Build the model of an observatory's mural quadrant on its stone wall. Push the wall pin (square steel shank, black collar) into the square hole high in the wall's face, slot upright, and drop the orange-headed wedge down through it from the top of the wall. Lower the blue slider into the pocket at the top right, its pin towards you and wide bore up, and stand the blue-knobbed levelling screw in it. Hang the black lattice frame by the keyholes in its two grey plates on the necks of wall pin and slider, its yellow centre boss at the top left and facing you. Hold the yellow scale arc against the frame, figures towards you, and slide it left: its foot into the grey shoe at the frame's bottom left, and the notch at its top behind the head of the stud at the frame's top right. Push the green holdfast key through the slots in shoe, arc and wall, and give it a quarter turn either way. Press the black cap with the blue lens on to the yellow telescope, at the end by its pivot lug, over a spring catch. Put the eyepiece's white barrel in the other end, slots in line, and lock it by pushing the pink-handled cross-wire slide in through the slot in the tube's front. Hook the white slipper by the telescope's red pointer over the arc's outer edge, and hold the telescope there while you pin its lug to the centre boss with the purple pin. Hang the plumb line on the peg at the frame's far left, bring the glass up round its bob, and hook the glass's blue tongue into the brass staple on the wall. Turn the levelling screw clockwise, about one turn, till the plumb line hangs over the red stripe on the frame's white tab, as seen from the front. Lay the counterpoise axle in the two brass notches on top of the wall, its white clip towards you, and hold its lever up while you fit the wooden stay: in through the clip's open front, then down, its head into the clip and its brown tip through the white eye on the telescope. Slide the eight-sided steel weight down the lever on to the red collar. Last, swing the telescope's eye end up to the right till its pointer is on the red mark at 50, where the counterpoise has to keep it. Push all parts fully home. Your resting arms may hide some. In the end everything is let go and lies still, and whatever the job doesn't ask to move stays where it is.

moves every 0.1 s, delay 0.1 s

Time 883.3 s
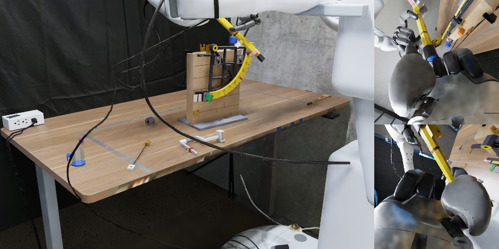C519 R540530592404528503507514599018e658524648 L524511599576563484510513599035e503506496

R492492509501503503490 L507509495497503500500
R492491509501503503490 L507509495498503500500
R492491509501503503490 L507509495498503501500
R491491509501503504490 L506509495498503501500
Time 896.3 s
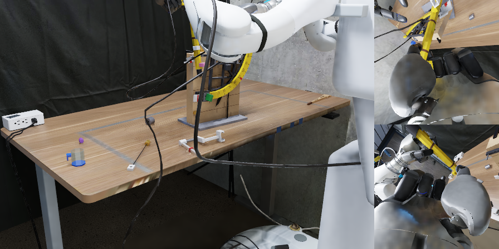C519 R523532575413502549549505587040e636541635 L503517582554578533432517571019e523523461

R485511493501503497500 L491508495500494500490
R487509496501504497500 L493505496500495500490
R486508499501505497500 L492505496500495500490
R486509497501504497500e483493496 L492505497500496500490
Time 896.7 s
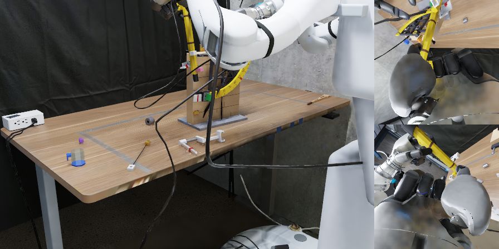C519 R517535573416505554554502584040e627542630 L500520580551578537426517565019e526527459

R491506499501503498500e490492501 L495503498
R492503500501504498500 L497501499
R492503500501505498500
R492503500501505497500
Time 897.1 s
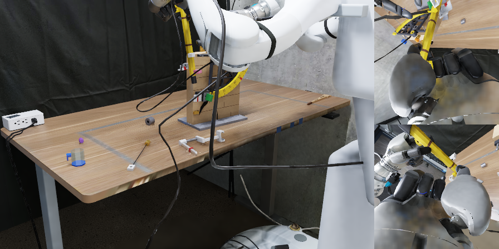C519 R513537572420508559559499581040e620540627 L499521580551578538426518564019e527527458

R493503501501504497500
R492502502501504498500e487491497
R492502503501505497500e487490497
R494501503501504498500
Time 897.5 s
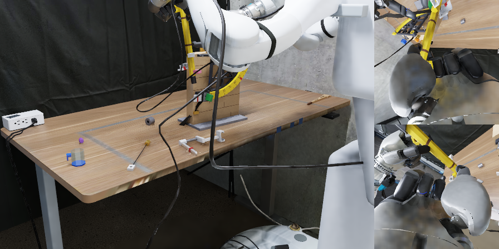C519 R510538572423510563563497578040e616539625 L498521580551578538425517564019e527527458

R497500502
R499501502
R500501503
R500501503
R500501503
R500501502
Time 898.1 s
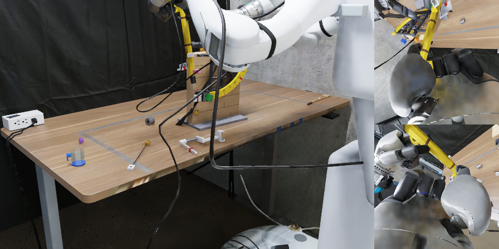C519 R510538572424510564564496577040e614538625 L498521580550578538425517564019e527527458

hold
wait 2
R492503506
R486505509
R488505508
